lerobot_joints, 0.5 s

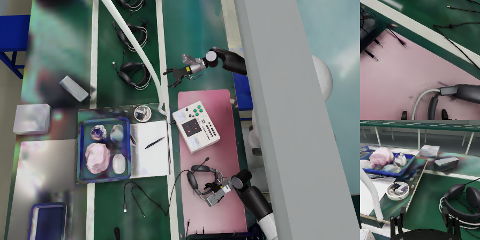R joints -17 16 24 -111 13 21 33, 464 -330 187, 93 27 -25, 28 -96 1, 69. L joints -11 64 66 -129 -98 -21 71, 271 261 36, 48 18 -86, 54 -83 13, 68. Camera 435 356 1499, -2 -33 -94, -100 5 0
{"right_j1.pos": -17.1, "right_j2.pos": 16.1, "right_j3.pos": 24.4, "right_j4.pos": -110.7, "right_j5.pos": 12.9, "right_j6.pos": 21.2, "right_j7.pos": 32.7, "right_grip.pos": 100, "left_j1.pos": -11.2, "left_j2.pos": 64.0, "left_j3.pos": 66.2, "left_j4.pos": -128.9, "left_j5.pos": -97.6, "left_j6.pos": -20.5, "left_j7.pos": 70.9, "left_grip.pos": 98}

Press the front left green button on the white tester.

{"right_j1.pos": -19.3, "right_j2.pos": 18.6, "right_j3.pos": 24.1, "right_j4.pos": -113.9, "right_j5.pos": 11.7, "right_j6.pos": 25.2, "right_j7.pos": 34.3, "right_grip.pos": 75, "left_j1.pos": -13.4, "left_j2.pos": 67.6, "left_j3.pos": 63.3, "left_j4.pos": -132.2, "left_j5.pos": -102.4, "left_j6.pos": -18.4, "left_j7.pos": 71.7, "left_grip.pos": 100}
